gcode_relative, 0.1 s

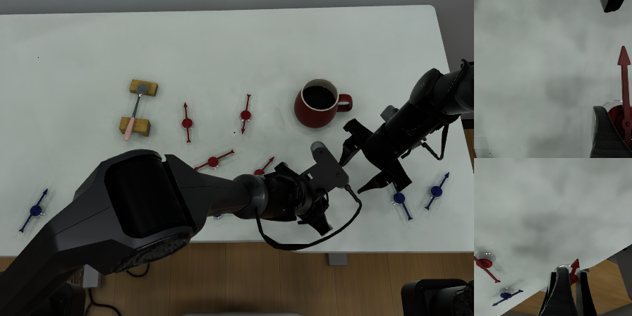R 242 -211 105, -24 36 -90, -82 -57 -1, 52. L 212 -141 66, 24 -43 -87, -86 -51 2, 24. Camera -1 5 855, 35 0 -94, -2 -100 -1

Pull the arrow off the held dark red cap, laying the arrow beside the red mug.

T1 G91 G1 X-0.1 Y0.2 Z-1.6 A0.0 B0.0 C0.0 S51.6
T2 G91 G1 X-0.3 Y-3.3 Z-2.1 A-0.1 B0.1 C0.3 S11.6
